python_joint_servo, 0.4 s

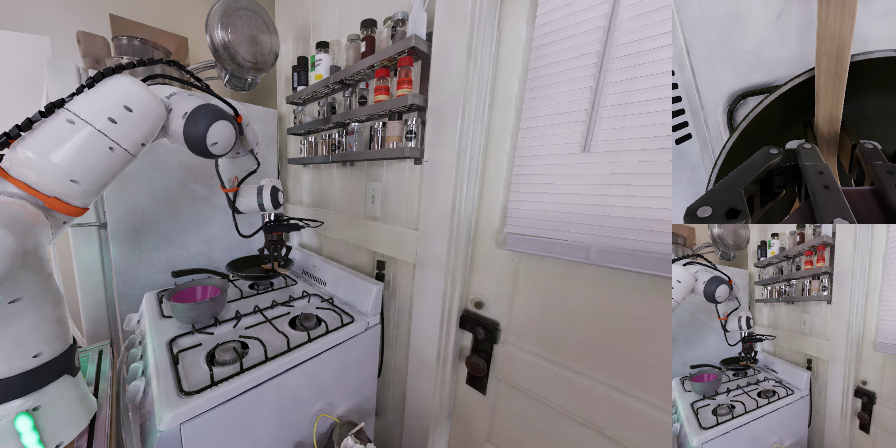R joints 0 41 35 -97 -35 120 -29, 571 291 91, -3 -18 -98, -98 20 0, 22. Camera 151 -570 442, 63 76 -18, 77 -64 3
arm.servo_j([-0.002, 0.710, 0.611, -1.699, -0.607, 2.097, -0.504])
arm.gripper.move(0.022)

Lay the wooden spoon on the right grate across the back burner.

arm.servo_j([-0.150, 0.541, 0.664, -1.850, -0.495, 2.160, -0.505])
arm.gripper.move(0.000)
